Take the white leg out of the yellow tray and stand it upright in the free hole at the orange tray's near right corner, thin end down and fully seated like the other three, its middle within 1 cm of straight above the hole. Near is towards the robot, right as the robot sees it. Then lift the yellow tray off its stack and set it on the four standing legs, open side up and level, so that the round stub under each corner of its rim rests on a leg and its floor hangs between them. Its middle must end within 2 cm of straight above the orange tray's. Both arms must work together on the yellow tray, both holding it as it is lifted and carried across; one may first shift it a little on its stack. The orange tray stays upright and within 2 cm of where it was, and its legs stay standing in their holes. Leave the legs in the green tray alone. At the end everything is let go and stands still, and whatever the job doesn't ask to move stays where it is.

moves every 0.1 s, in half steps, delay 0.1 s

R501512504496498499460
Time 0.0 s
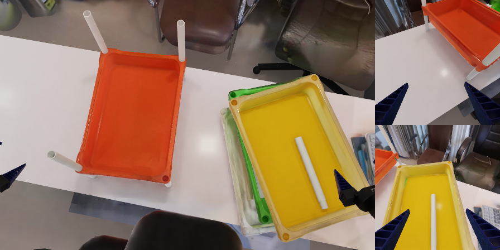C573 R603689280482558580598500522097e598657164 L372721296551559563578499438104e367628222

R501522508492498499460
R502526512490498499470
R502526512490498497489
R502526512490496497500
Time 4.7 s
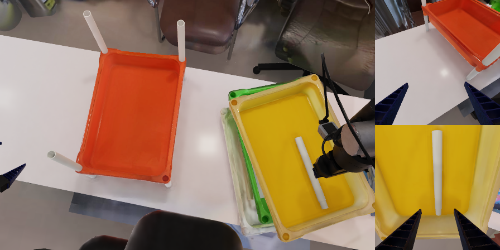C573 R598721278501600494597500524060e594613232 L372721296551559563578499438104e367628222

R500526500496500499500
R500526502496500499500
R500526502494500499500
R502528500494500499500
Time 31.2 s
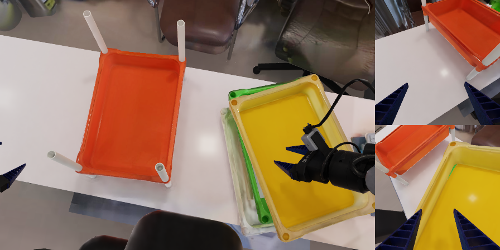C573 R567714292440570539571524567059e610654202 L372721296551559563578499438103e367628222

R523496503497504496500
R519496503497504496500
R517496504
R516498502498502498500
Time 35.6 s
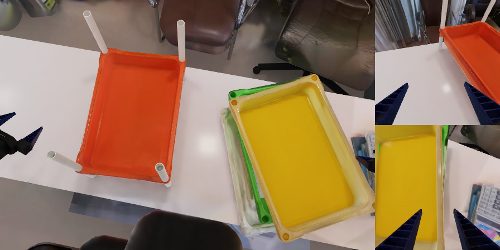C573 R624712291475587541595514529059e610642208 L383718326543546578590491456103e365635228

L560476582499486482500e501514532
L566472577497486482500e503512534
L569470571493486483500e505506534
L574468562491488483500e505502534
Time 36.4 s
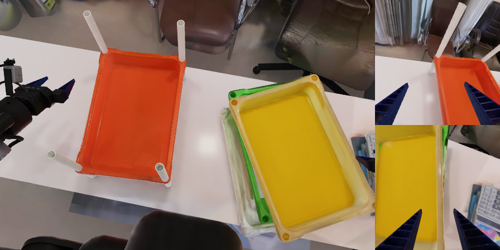C573 R624712291475587541595514529059e610642208 L409707352536547581592466479103e367637242

L572464512484496490500e512482525
L565466503485496494500e509486519
L562468495485496494500e508484515
L553472488483498496500e510482515
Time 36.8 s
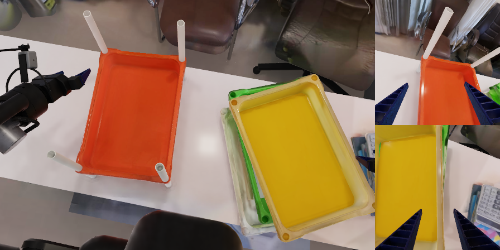C573 R624712291475587541595514529059e610642208 L423700352536555575590457489103e370633246

L548472483486498498500e508482511
L542474480486498498500e507482507
L535478477488500500500e507482505
L527480478490500501500e507484503
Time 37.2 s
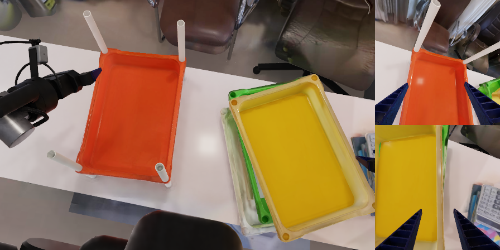C573 R624712291475587541595514529059e610642208 L431695348535562570590456495103e371630248

L523486478490500501500e504488501
L517488481492500501500e504490501
L512490486494500501500e502492500
L507496491e502496500
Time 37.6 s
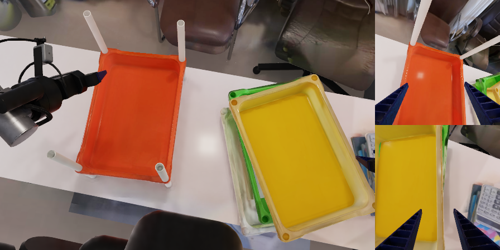C573 R624712291475587541595514529059e610642208 L434693345534566567590456497103e372628248

L504498497e500498500
hold
hold
hold
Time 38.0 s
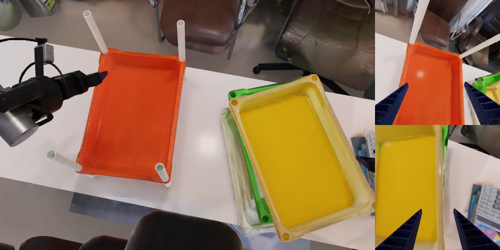C573 R624712291475587541595514529059e610642208 L434693345535566566590456497103e372628248

hold
L502502500498498498500e500502500
L510506501495496493500e499514506
L525512502492492485500e498530514
L539520504489490479500e499544522
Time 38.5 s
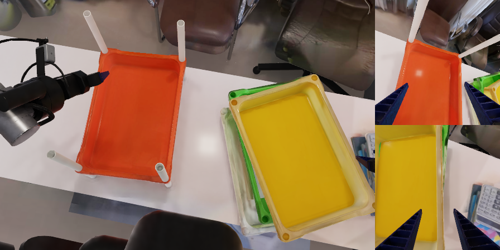C573 R624712291475587541595514529059e610642208 L438695345537567565586449503103e372633251

L557526504484490474500e505554534
L579530501480488471500e513564545
L602532495476490471500e525568559
L628532488474494473500e541568571
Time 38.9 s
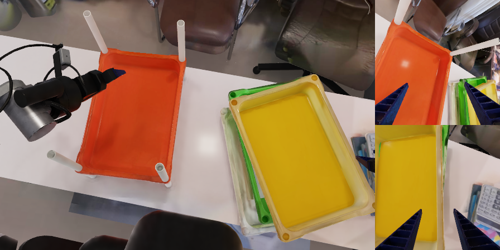C573 R624712291475587541595514529059e610642208 L453701344545568558575436517103e375644260

L648528478472498476500e560562580
L667524464471502480500e579552586
L677520450470504488500e598538589
L683516435473506496500e618522588
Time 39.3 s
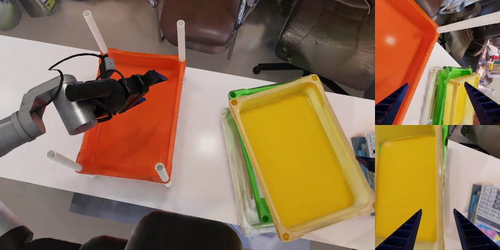C573 R624712291475587541595514529059e610642208 L491708335554574540565433535103e394655278

L677512424480508505500e631506578
L663510412488508512500e641490564
L646508406494508515500e645476550
L624508407501508520500e646464531
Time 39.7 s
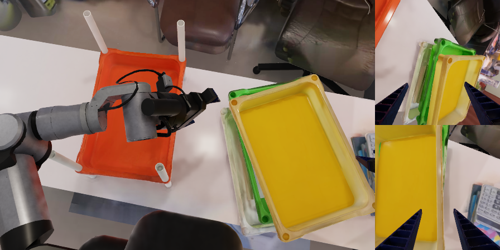C573 R624712291475587541595514529059e610642208 L524711316549581531572442538103e422653289

L601508415509504523500e643458514
L582506425515502522500e633456499
L563506436519502519500e621456484
L547504451523500517500e604458477
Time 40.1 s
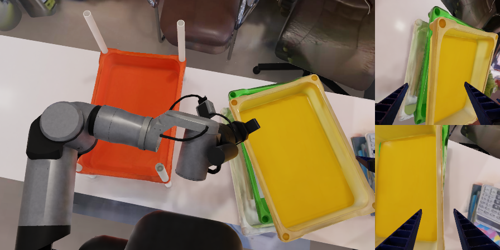C573 R624712291475587541595514529059e610642208 L539712301538584537580449532103e445647291

L535502463522500515500e589466473
L527500474522500509500e569474474
L518498485517498506500e549480479
L509500491509498505500e528488486
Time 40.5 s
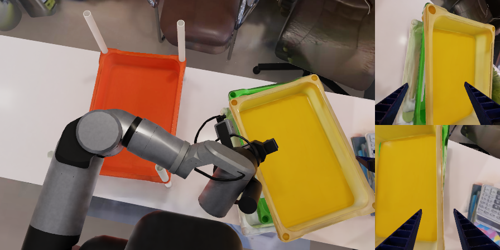C573 R624712291475587541595514529059e610642208 L545713295532581550584451526103e460641286

L504498499e511496494
hold
hold
hold
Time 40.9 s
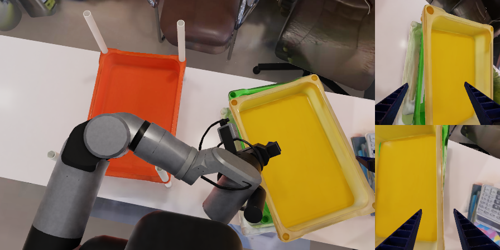C573 R624712291475587541595514529059e610643208 L545712295531580551584452526103e463640285

hold
R498512502 L503512504500500500460
R497522507 L503524506500500500460
R495530507 L503530508500500500470
R495528507 L503530508500500500489
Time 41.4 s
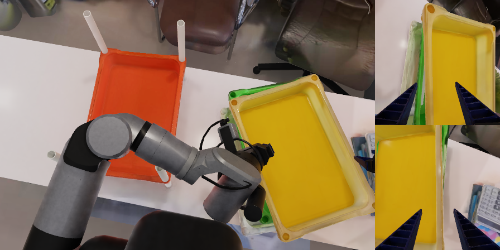C573 R624715292475588541595513529059e610644208 L546716296531580551584452525063e464642285

R495526507 L503528508
R495526505 L505526505
R495524505 L505524505
R497516505 L503514504
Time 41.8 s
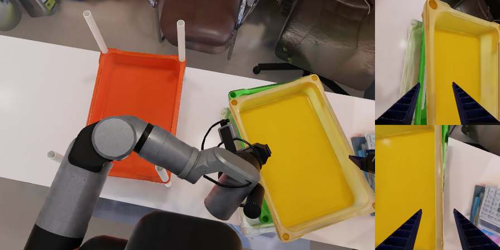C573 R623720293475588541595513529059e610647209 L546721297531580551584452525060e464645285

R498516502 L501514504
R499516504 L503516506
R497518505 L503518504
R497516505 L503514504
